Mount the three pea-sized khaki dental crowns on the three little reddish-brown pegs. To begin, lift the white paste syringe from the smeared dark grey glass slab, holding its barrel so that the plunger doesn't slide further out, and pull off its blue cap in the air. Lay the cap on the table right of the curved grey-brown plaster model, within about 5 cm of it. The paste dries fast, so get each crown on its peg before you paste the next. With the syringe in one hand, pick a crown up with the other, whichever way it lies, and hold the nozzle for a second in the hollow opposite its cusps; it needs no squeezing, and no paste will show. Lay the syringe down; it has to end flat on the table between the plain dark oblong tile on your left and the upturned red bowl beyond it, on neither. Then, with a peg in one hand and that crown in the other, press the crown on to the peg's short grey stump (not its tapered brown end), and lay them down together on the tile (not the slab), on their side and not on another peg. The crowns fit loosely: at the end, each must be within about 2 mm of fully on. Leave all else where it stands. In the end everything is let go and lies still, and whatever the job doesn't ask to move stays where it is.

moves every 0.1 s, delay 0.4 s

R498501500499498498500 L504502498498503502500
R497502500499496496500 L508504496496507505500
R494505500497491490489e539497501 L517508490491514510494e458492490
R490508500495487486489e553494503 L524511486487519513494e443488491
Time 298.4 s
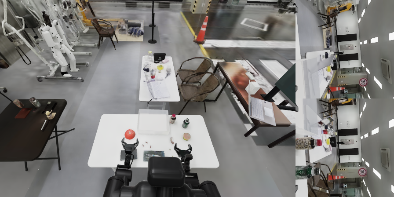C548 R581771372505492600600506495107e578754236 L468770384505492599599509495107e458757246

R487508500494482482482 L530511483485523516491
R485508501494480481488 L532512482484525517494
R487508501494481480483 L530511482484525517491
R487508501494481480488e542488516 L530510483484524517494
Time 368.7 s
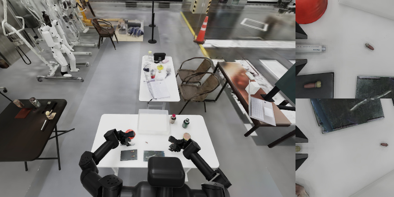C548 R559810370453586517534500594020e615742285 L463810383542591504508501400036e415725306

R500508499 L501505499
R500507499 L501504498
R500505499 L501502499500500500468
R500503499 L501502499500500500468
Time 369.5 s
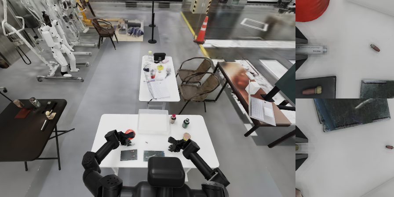C548 R558815371452586515530500595020e614743287 L463815383542591503508500400017e417727307

R500501499500500500490
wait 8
R500492499 L501496499
R500483499 L501490499
R494465499502500507490 L504476499500501499490
R488453498505501515490 L508464500
R481461494508501524490 L526463498501506492490
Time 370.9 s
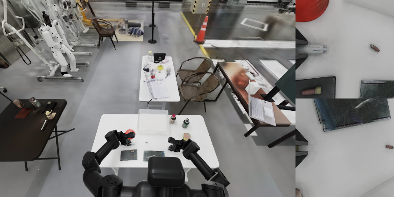C548 R558814370452586515530500595010e614742286 L464814382542591503508500400017e416726306

R475473490509501530490 L542469493500511486490
R475482486507502531490 L548477489499512484490
R474483486507502531490 L551481488499513483490
R473483487508502532490 L551484488499513483490
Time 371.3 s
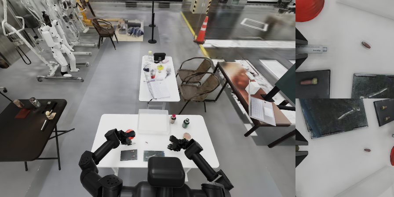C548 R551798370435573521529499596010e616743280 L469804380546589501504499400017e415725306

R472483488508501532490 L550485488499513484490
R468484491507501529490 L544486489499512485490
R463484496506502527490 L539488491499510487490
R468490502504501516490 L526491495499506491490
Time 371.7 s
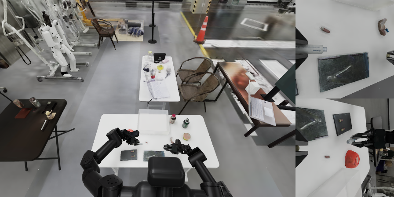C548 R539789365410532529531499595010e610749269 L490795374565575488484497401017e418727307

R475497507501500504490 L516493497500504494490
R489495509 L506496500500502497490
R496496505e503498506 L502498501
R500498503e505498504 L500498502
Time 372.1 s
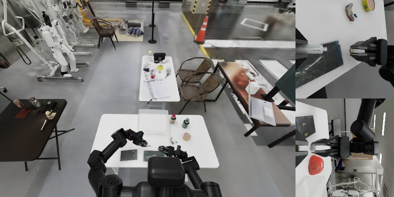C548 R527784361405498532532501595010e597755268 L504791369574563476470499405017e425731310

R501498502 L500498502
R501497503 L500497502
R502497503 L500497502
R501498502 L500498502
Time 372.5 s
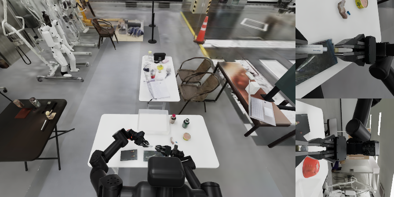C548 R522784363405496532532501595010e594755270 L507791368575560474468500405017e427732311

R501499502
hold
hold
hold
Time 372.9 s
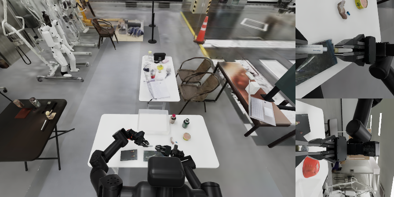C548 R523783363405497532532500595010e594755271 L507790369576560474468500405017e427732311

hold
L504502498
L508505497
L511507495
L510509494
L507505495
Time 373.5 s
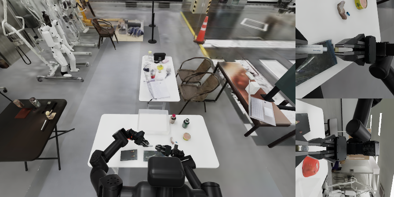C548 R523783364405496532532500595010e594755271 L508790369576560474468500405017e428732311

L505502496
L504501497
L503501497
L503501497
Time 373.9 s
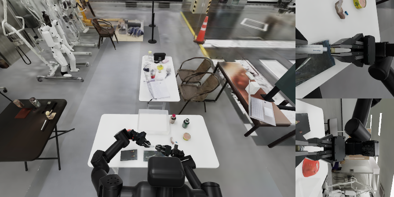C548 R523783364405496532532500595010e594755271 L511791368576560474468500405017e429733311

L503501497
L503501497
L503500497
L504500496
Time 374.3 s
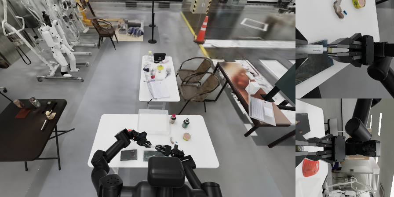C548 R523783364405496532532500595010e594755271 L513791367576560474468500405017e429733311

L505500496
L504500496
L504500496
L504500496
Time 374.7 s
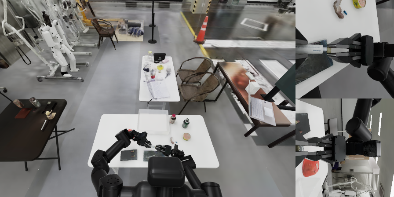C548 R523783364405496532532500595010e594755271 L513791367576560475468500405017e429733311

L504500496
L504500496
L504500496
L504500496
L504500496
L500502497
L497504497
L496505498
L496505498
L499503498
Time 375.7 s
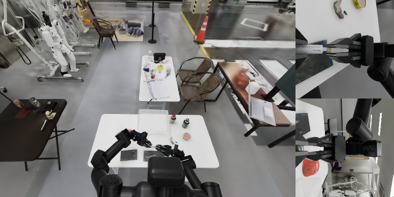C548 R523783364405496532532500595010e594755271 L513791367576560475468500405017e429733311

L500502498
L501502498
L502501497
L503501497
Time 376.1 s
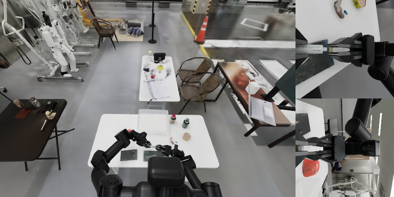C548 R523783364405496532532500595010e594755271 L512791367576560474468501405017e429733311

L503500497
L503501497
L504500497
L504500497
L504500497
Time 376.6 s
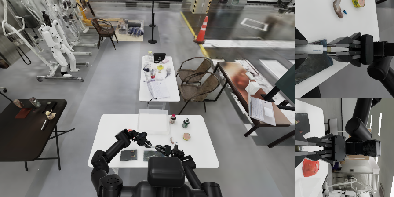C548 R523783364405496532532500595010e594755271 L513791367576560474468500405017e429733311

L502500498
L501501498
L501501498
L500501498
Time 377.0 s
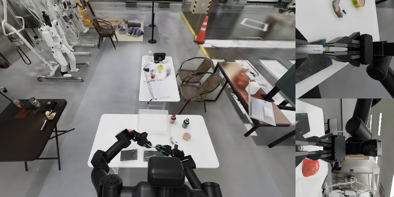C548 R523783364405496532532500595010e594755271 L514791367576560474468500405017e429733311

L500501498
L500502499
hold
hold
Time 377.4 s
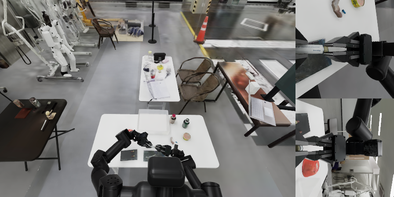C548 R523783364405496532532500595010e594755271 L514790366576560474468500405017e429733311

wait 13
L494503501
L488506503
L475509507500496505490
L465510511501492510490
L452510515502488515490
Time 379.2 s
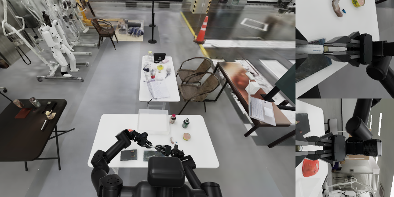C548 R523783364405496532532500595010e594755271 L514791366576560474467500405017e428733310

L444511517502486518490
L440511518502485519490
L441510518502485518490
L442513516502486517490
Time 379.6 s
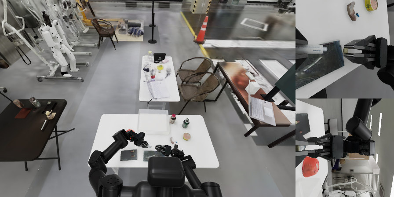C548 R523783364405496532532500595010e594755271 L500796371570570482478498403017e423730309

L443517515502487517490
L461523509501492510490
L477528504500497503490
L489523500
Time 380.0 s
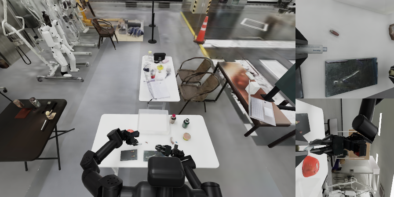C548 R523783364405496532532500595010e594755271 L478801378553585497498498400017e416726306

L496515499
L500508501e505507498
L500507500e504507498
L500503500
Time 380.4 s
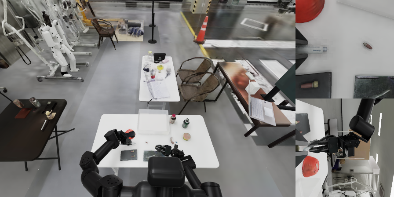C548 R523783364405496532532500595010e594755271 L464812381542591503507499400017e415726306

L499501501
L499501501500500500516
L499500500500500501516
L499500500500499501513
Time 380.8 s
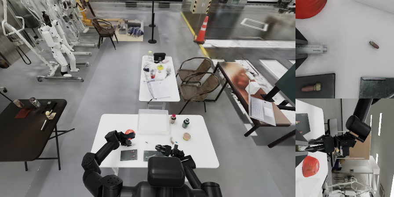C548 R523783364405496532532500595010e594755271 L464815381542591503507500400017e417728305

hold
hold
hold
hold
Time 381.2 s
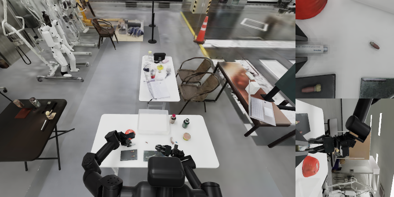C548 R523783364405496532532500595010e594755271 L464815382542591503507500400031e417728305

hold
hold
hold
L500492500
L500484500
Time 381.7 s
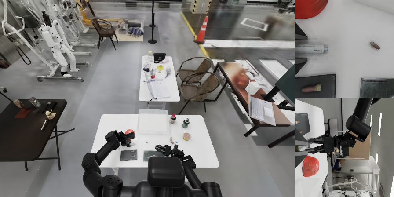C548 R523783364405496532532500595010e594755271 L464815382542591503508500400031e417728305

L506475499501512502500
L511469498503523504500
L517479499504533506500
L518493497504540508500
L521501496504542508500
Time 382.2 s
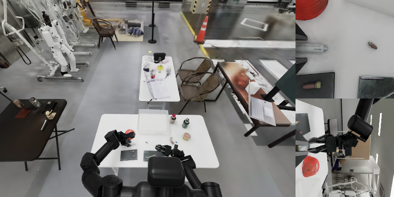C548 R523783364405496532532500595010e594755271 L464810380541591500501499400031e416726306

L519502496505542508500
L519502496506542508500
L519501497506541507500
L520501497507541505500
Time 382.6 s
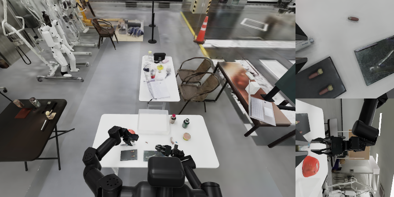C548 R523783364405496532532500595010e594755271 L471805379530595488455503411031e419723312

L520501498509542504500
L519501498509542503500
L520500498508542502500
L518499500508542502500
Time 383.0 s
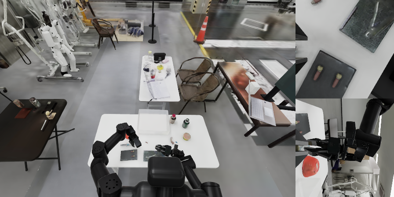C548 R523783364405496532532500595010e594755271 L480806376510598485408504461031e431720323

L518499502507542501500e524490514
L518498505505543501500e527486515
L520497507503543500500
L517496511502543501500
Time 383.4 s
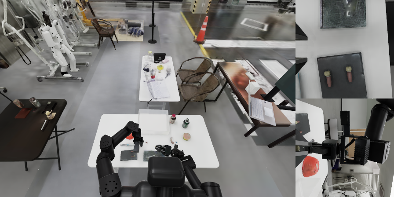C548 R523783364405496532532500595010e594755271 L487807374502600495403503523031e442716329

L514498512501544502500
L513498514502545502500
L510498513502546502500
L509499512501544502496
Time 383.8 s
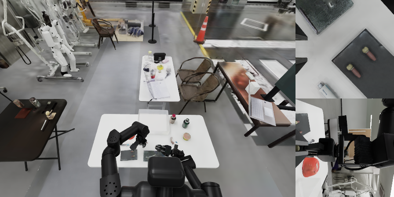C548 R523783364405496532532500595010e594755271 L495807376502600499434502575031e451709335

L508500513501543502500
L508501513501540502494
L507503512501537502500
L503508509501523502500
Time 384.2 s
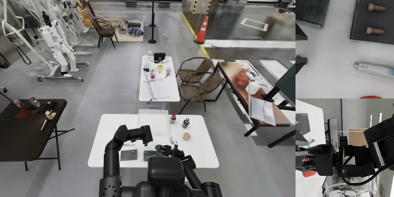C548 R523783364405496532532500595010e594755271 L502807381502600499494501600030e457701338

L499513505501509501500e502515497
L499510502500503501500e498514497
L501505498
hold
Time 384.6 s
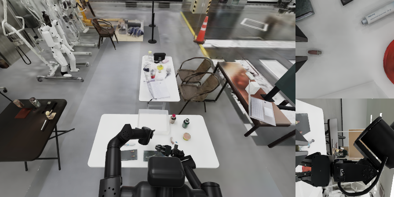C548 R523783364405496532532500595010e594755271 L506808385501600499540500592025e460698339

hold
hold
hold
L500504502501499500500
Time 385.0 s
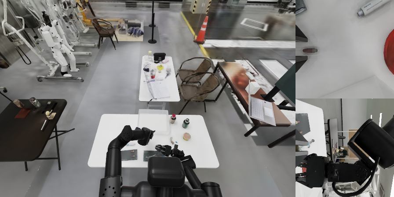C548 R523783364405496532532500595010e594755271 L506811385500600499545501589025e461701338

L500507502501497500500
L500510500500498500495
L501511500500499500495
L501509500
L501507499e497512496
L500504500e495511496
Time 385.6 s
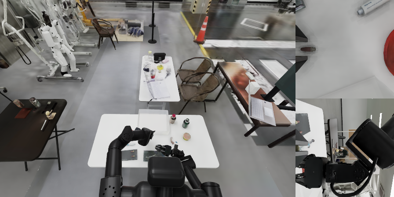C548 R523783364405496532532500595010e594755271 L506814386500600500543500590024e461703338

L500504498
L499501500499500499480
L499500500500500500480
L499500501500500500489
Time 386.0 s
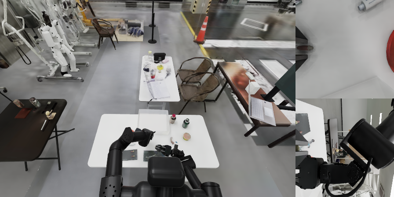C548 R523783364405496532532500595010e594755271 L506816386499600501543500590021e462706337

L500500500500500500493
L500500500500500500492
L500500500500500500492
hold
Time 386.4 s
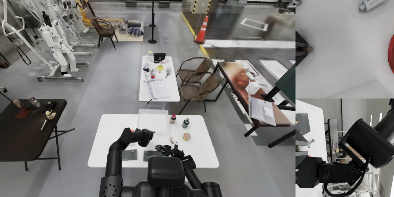C548 R523783364405496532532500595010e594755271 L506817386500600500543500590009e461707337

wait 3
L500491500
L500483500
L496477497500484500492
L494476492500467500492
L495482488501460499492
L496488487501457499492
L494493484499456499492
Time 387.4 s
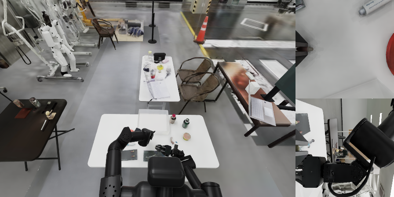C548 R523783364405496532532500595010e594755271 L505812385499600500533501594009e459706337

L495493484499456498492
L494493484499455498492
L496494483498454497492
L499494482495452497492
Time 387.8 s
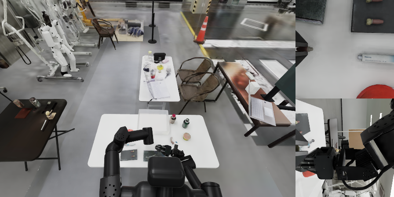C548 R523783364405496532532500595010e594755271 L501806380499600501472498596009e456709336

L497492483494447498492e495537476
L498488483490439499492e490538473
L497486482485431500492e484540468
L495483481478425501492e481539466
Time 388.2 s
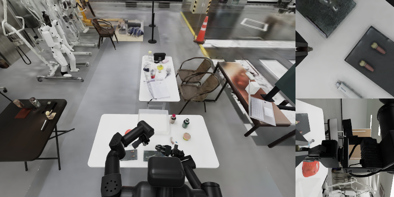C548 R523783364405496532532500595010e594755271 L499803376499600502428498569009e455720330

L493483477472424501492e480536465
L496484474469429497492e480533465
L504486476473437493492e481529466
L510487483480444491492e483526465
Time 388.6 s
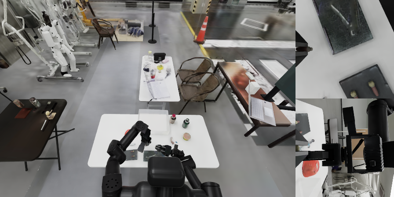C548 R523783364405496532532500595010e594755271 L504800376505600501402504521009e453729324

L513487488485448489492e486524465
L514488491489454489492
L513489492491460490492
L514490493495476493492e496509484
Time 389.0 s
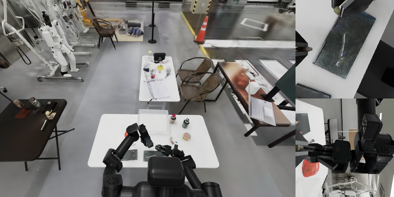C548 R523783364405496532532500595010e594755271 L505795371517596480415504448009e447738315

L515492494498489496492e493499497
L507495497500496500492
L503498499
hold
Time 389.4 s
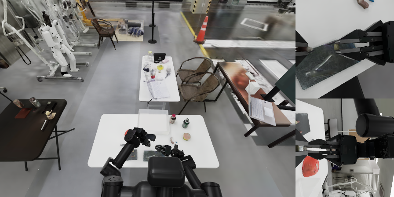C548 R523783364405496532532500595010e594755271 L511789368544588484465500406009e444746303

hold
hold
R496497501
R492494502
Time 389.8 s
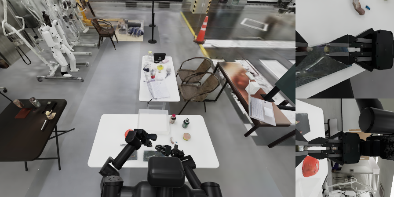C548 R523783364405496532532500595010e594755271 L513788367545588485468500405009e443746302

R490493502
R490493502
R492495502e505498506
R494498501e506497507
R497502500
R497501500
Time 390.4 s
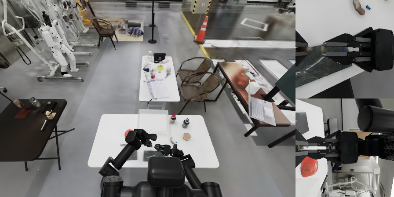C548 R521782365405497532532500595010e594755271 L513788367544588485468500405009e443746302

R498500501
hold
R498499500
R498499500
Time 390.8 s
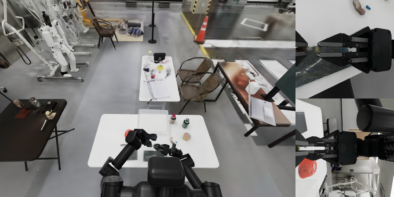C548 R519781365405497532532500595010e595755273 L513788367544588485468500405009e443746302

R498499500
hold
hold
hold
hold
